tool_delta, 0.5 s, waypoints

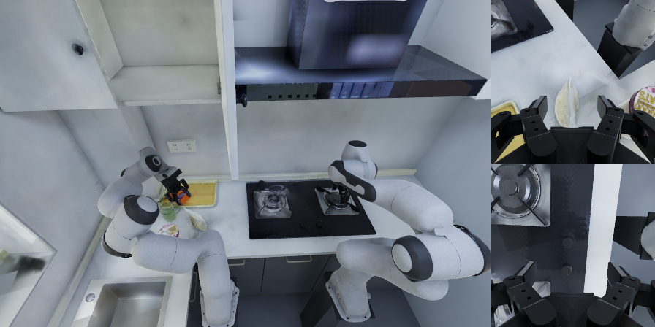R 466 898 732, 1 100 -2, 9 -2 -100, 85. L -330 969 766, 54 78 -33, -46 -6 -89, 62. Camera 1193, 0 68 73, 100 0 0

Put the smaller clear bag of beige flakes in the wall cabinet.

L486499528504506508501
